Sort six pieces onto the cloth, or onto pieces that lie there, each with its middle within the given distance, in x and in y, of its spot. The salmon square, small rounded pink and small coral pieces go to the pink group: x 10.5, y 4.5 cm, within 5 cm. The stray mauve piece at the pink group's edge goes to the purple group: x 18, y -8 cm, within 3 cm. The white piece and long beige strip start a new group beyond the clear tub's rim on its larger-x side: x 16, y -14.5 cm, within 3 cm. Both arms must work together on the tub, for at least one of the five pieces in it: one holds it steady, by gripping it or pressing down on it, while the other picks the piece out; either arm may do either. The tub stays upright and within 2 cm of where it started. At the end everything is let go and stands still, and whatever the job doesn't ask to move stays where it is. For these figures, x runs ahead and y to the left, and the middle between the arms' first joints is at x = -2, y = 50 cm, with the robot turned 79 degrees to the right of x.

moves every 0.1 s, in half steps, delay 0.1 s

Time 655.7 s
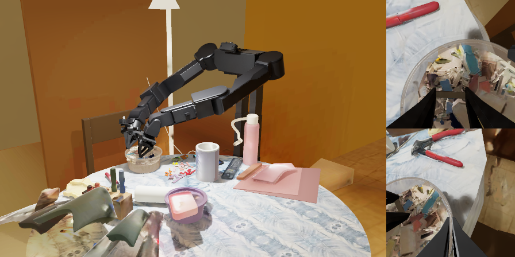C520 R420687679478570432413517546004e444639787 L436689664457590490478500598038e529617675

L487474498
L487474498
L490480498
L492482500
L494488500
L496494504
L498498504
L497498503
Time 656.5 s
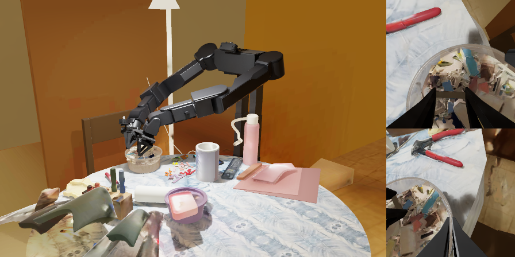C520 R420687679478570432413517546004e444639787 L435687663456589489478501598038e529616675

L497498503
hold
hold
L500486500
L500474500
L512450481500496500500
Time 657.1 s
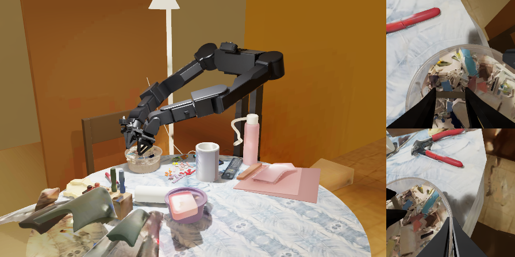C520 R420687679478570432413517546004e444639787 L435686664457589490478500598038e530616674

L527438461499490499500
L539452442500490500500
L543476441500492500500
L547496445500492497500
L529502470
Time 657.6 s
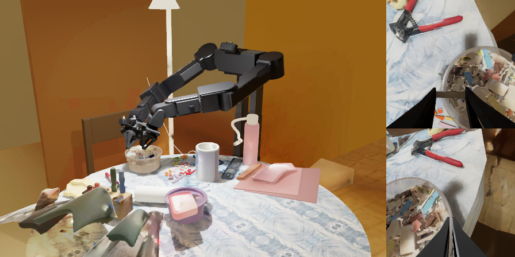C520 R420687679478570432413517546004e444639787 L442675652458590486470501595038e537610665

L529514470501496499500e528518480
L535524462501494499500e530526480
L547536448501492499500
L552558441500490494500
L544564448500490494500
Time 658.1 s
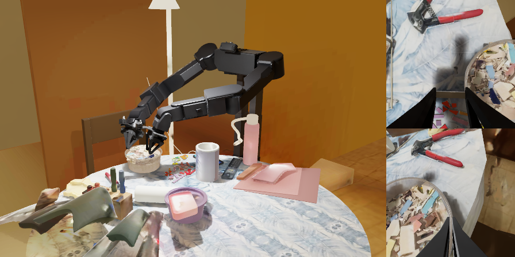C520 R420687679478570432413517546004e444639787 L450677642459590485465499594038e544613660

L530550464499492496500
L526556473499492496500
L525562471499492496500
L528570471499490493500
L522570480499490493500
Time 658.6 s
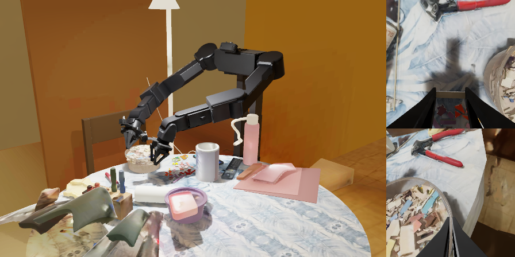C520 R420687679478570432413517546004e444639787 L456687635461590483459499591038e546617660

L512558492499494496500
L504552504
L504546504499498496500
L508544500499496496500
L507532502
